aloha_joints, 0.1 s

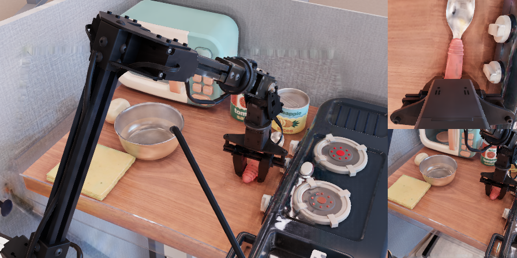R joints -14 30 5 -2 54 -17, 357 -90 14, 0 0 -100, 6 -100 0, 24. Camera -185 -274 548, 69 37 -62, 47 -88 0
[-0.244, 0.530, 0.081, -0.034, 0.946, -0.297, 0.48]

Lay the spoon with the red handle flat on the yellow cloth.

[-0.256, 0.458, 0.153, -0.034, 0.938, -0.329, 0.00]
